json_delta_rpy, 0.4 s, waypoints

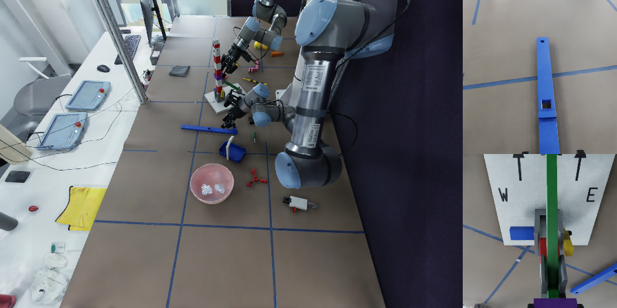R 468 -31 200, 56 33 -76, -51 86 0, 43. L 447 241 75, 62 -6 -79, -11 -99 -2, 48. Camera 360 1117 1016, 3 -58 -82, -100 -4 -2

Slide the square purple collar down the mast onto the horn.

{"right": {"position": {"x": 0.0, "y": 0.0, "z": -6.0}, "rotation": {"roll": -0.3, "pitch": 0.3, "yaw": -0.1}, "grip": 0.04}, "left": {"position": {"x": -0.4, "y": 0.3, "z": -0.6}, "rotation": {"roll": -0.1, "pitch": 0.3, "yaw": 0.4}}}
